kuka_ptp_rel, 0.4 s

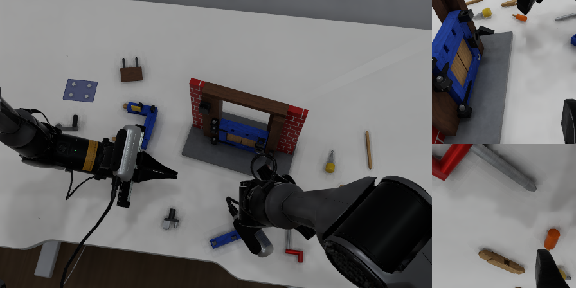R joints 52 122 -55 -48 42 -38, 269 -133 48, 33 -37 -87, 76 66 1, 29. L joints 1 130 -43 91 -64 6, 274 104 90, 5 -91 -41, -98 4 -21, 0. Camera 5 -17 886, 39 5 -92, 13 -99 0

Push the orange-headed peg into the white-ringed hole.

R: PTP_REL {A1 -1.58, A2 3.26, A3 0.44, A4 -5.35, A5 -2.55, A6 4.18}
R: GRIP(29.9)
